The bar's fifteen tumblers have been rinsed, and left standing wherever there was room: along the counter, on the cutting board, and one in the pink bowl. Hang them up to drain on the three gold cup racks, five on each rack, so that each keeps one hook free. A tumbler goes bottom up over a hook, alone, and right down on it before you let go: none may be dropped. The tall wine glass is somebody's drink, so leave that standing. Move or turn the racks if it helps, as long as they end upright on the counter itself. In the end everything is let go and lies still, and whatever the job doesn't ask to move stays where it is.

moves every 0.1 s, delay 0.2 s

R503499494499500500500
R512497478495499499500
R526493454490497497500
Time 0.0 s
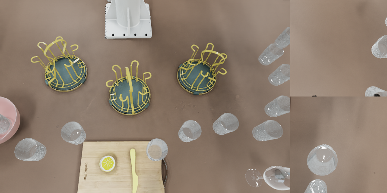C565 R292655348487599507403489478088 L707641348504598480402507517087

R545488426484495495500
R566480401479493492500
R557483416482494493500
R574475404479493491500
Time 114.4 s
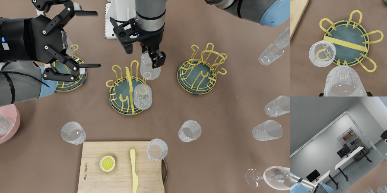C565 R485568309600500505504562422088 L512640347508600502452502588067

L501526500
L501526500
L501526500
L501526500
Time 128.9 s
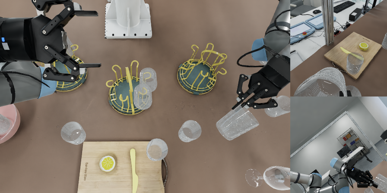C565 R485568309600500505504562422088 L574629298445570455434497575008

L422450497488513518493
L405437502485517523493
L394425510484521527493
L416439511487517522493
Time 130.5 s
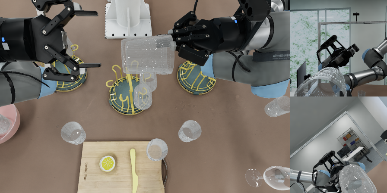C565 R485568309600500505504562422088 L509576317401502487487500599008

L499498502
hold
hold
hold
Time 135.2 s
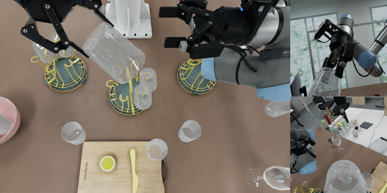C565 R483570308568568473437536431066 L508568318400500495495514599088

hold
hold
hold
hold
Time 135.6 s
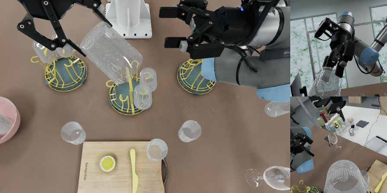C565 R483569308567569472436534431066 L508568318400500494495515599088

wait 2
R503509501504502500490
R509530506512508503490
R515557514522516508490
R520581525530523513490
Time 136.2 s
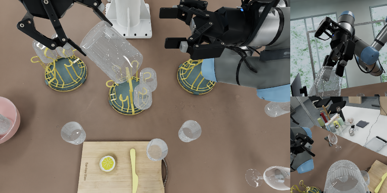C565 R484571308566570473434536434066 L508568318400500494495515599088

R519590532533526516490
R515580532529523515490
R509557526520516511490
R505536518512510507490
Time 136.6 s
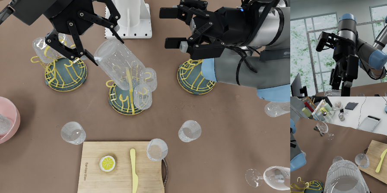C565 R488590314552583481419541457066 L508568318400500494494515599088

R502520510507505504490
R501510506503503502490
R501505503
R501503502
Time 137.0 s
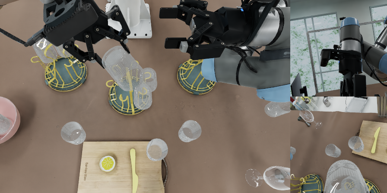C565 R489597317548587484415540466066 L508568318400500494494515599088

R501501502
hold
hold
hold
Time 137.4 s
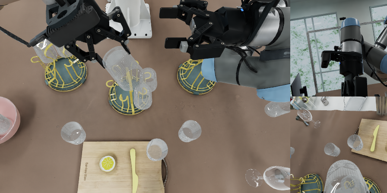C565 R489597318547587484415540467066 L508568318400500494494515599088

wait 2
R502504503502501501490
R509515513506504504490
R517532529512510509490
R525549549517515515490
R529561569521520521490
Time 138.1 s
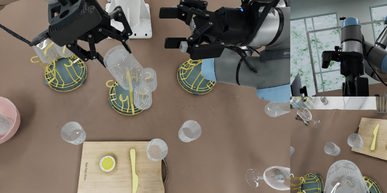C565 R490599320545588486413539469066 L508568318400500494494515599088

R528567586523522526490
R522566598523523529490
R515559601521521530490
R507547593517518528490
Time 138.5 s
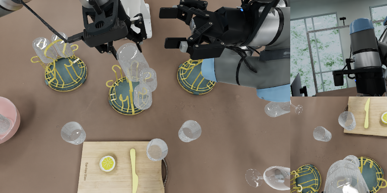C565 R497614336527596496404527490066 L508568318400500494494515599088

R502533574512513522490
R500521550507509515490
R499512530504505509490
R499506516502503505490
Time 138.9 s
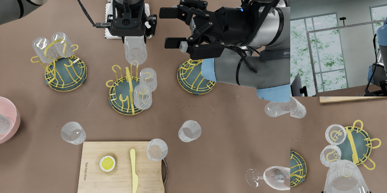C565 R499625358505600507400505507066 L508568318400500494494515599088

R499503507501501503490
R499501503
hold
hold
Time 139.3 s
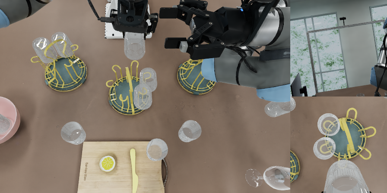C565 R499626361502600508400501509066 L508568318400500494494515599088

hold
hold
hold
hold
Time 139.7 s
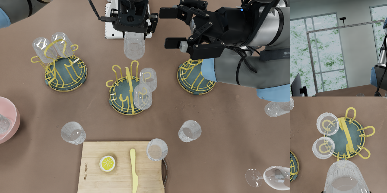C565 R498626361501600508400501509066 L508568318400500494495515599088

R502506500
R504512500
R505517500500501499490
R505520500
R503523500
R502524500
R500525500
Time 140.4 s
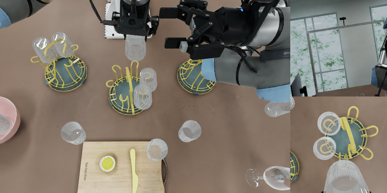C565 R500630361502600508400501509066 L508568318400500494495515599088

R499526500
R499526500
R499526500
R499526500
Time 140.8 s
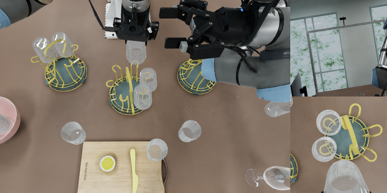C565 R500635361502600508400502509066 L508568318400500494495515599088

R499522500
R499522501
R499522501
R499524501
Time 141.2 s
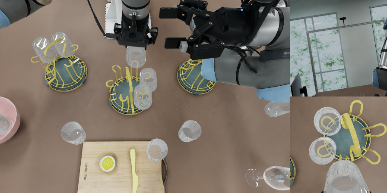C565 R500641361502600508400502509066 L508568318400500494495515599088

R499525500
R499526500
R499526500
R499526500
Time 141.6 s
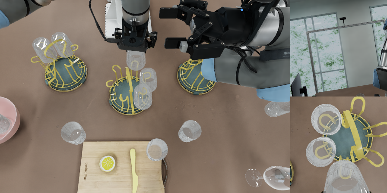C565 R500647361502600508400502509066 L508568318400500494495515599088

R499522500
R499522500
R499522500
R499524500
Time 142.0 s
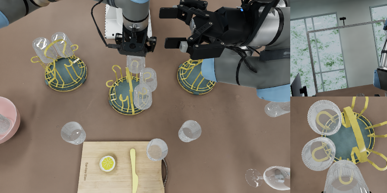C565 R500652361502600508400502509066 L508568318400500494495515599088

R498525500
R498526500
R498526501
R499526501
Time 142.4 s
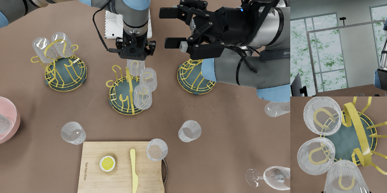C565 R500657361502600508400502509066 L508568318400500494495515599088

R499522501
R499519500
R499517500
R499514500
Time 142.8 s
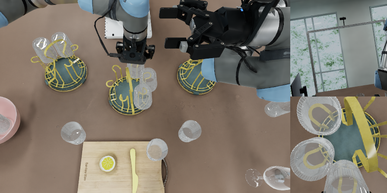C565 R500663361502600508400502509066 L508568318400500494495515599088

R499512500
R499510500
R498508500
R498506500500501501514
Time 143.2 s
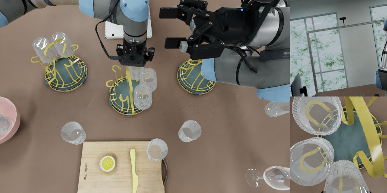C565 R500666361502600508400502509066 L508568318400500494495515599088

R498505500500501501513
R499503501500501501513
R499502501500500500513
R499495501500500500513
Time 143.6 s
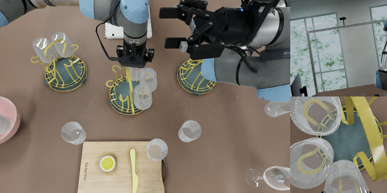C565 R500667361502600508400501510066 L508568318400500494495515599088

R499488501
R499482500
R500478500
R500475499
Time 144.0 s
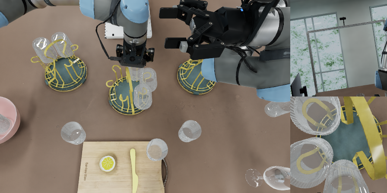C565 R500666362502600508400501510079 L508568318400500494495515599088

R500474498
R500474499
R500474498
R500480499
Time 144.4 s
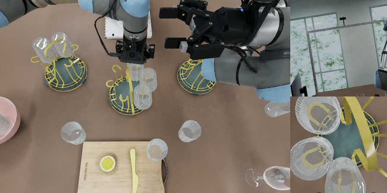C565 R500659362502600508400501509079 L508568318400500494495515599088

R500485499
R500491499
R500494499
R500496498
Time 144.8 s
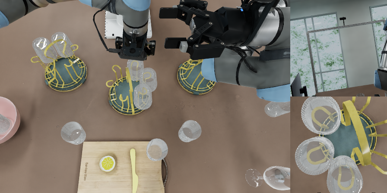C565 R500656362502600508400501509079 L508568318400500494495515599088

R500497498
R500498499
hold
hold
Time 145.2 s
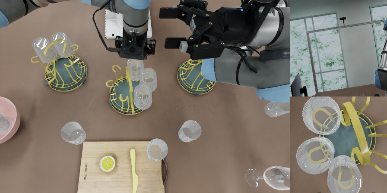C565 R500655361502600508400501510079 L508568318400500494495515599088

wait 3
R485485477499506501500
R457455437497516501500
R442439419496522501500
R448446429497519501500
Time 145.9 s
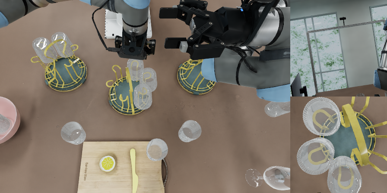C565 R498653358502600508401501512079 L508568318400500494495515599088

R461462451498514500500
R477478473499508500500
R488490487500504500500
R494496494
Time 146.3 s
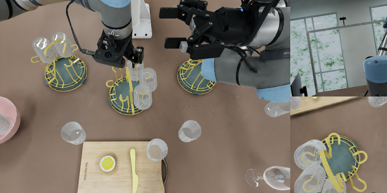C565 R487640342503600505404501527079 L508568318400500494494515599088

R496499497
R498500499
hold
hold
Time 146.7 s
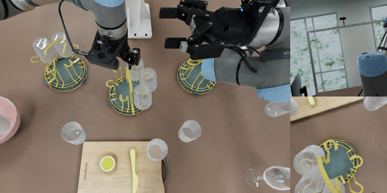C565 R486639340503600505404501528079 L508568318400500494494515599088

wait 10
R495505493499502500500
R483517476499507500500
R463535452497513500500
R437552426496521500500
R411566407496527499500
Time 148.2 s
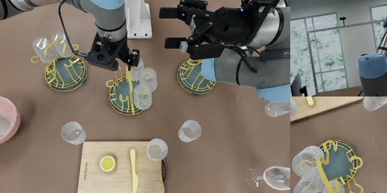C565 R482643336503600504405502533079 L508568318400500494494515599088

R423554423496523499500
R408557420496525499500
R399555424496525499500
R418542441497519499500
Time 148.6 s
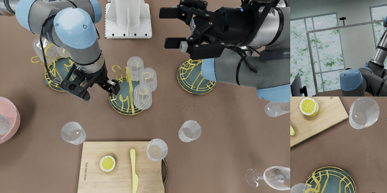C565 R466656318504600500413503549079 L508568318400500494494515599088

R417539447497518499500
R433529460498515499500
R451520472499511499500
R468512482499507499500
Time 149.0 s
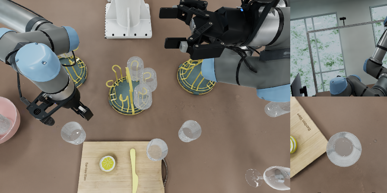C565 R444668303504600497423506563079 L508568318400500494494515599088

R482506490499504500500
R490502495
R495501497
R496500498
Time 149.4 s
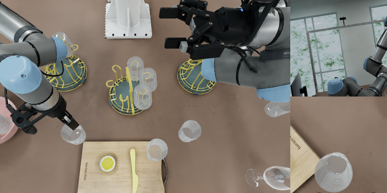C565 R439670300505600496425506566079 L508568318400500494494515599088

R498499498
R498499499
hold
hold
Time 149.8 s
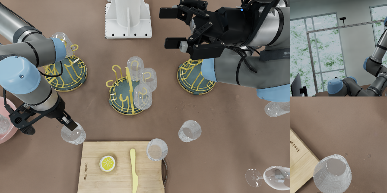C565 R438670299504600495426506567079 L508568318400500494494515599088

hold
hold
hold
R498505499501500499460
R495510497501500499460
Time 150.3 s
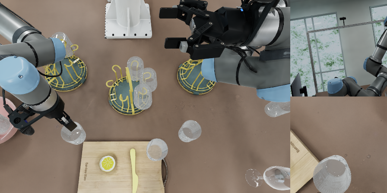C565 R438670299504600495426506567079 L508568318400500494494515599088

R492515495501500499460
R489518494
R488520494500500500468
R488520494500500500483
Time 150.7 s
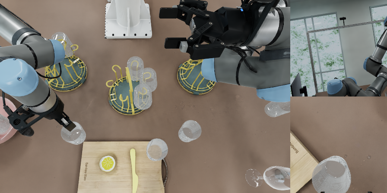C565 R437672298505600496426506567054 L508568318400500494494515599088

R491521495
R494523497
R497524498
R499526500
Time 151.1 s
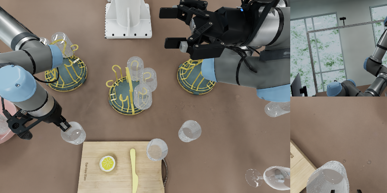C565 R434677297505600496426507567037 L508568318400500494494515599088

R500523501
R500520501
R501518501
R501515502500500500463
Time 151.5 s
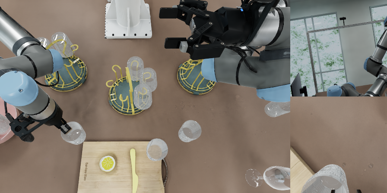C565 R434682296505600496426507567037 L508568318400500494494515599088

R501513502500500500463
R501509502500499500463
R501505501
R501503501500500500474
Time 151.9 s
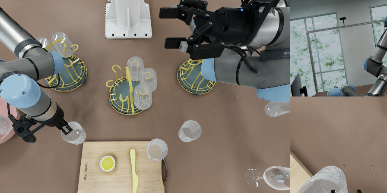C565 R434685296505600496426507567026 L508568318400500494494515599088

R501501501500500500489
R501495502500500501492
R500489502500500501492
R501483501500500500492
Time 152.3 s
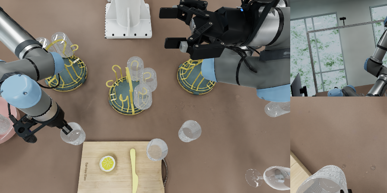C565 R434685296505600496426507567009 L508568318400500494494515599088

R501479501
R500477499
R500476500
R500475500
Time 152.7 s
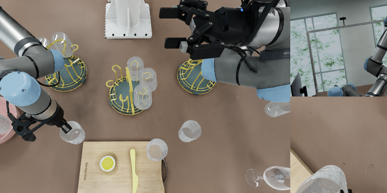C565 R434681297505600496426507567009 L508568318400500494494515599088

R500477500
R500483500
R500489500
R500494500
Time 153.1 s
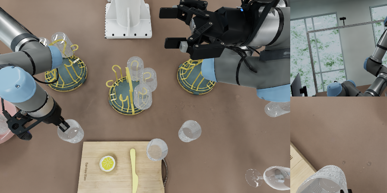C565 R434676297505600496426507567009 L508568318400500494494515599088

R500497500
hold
hold
hold
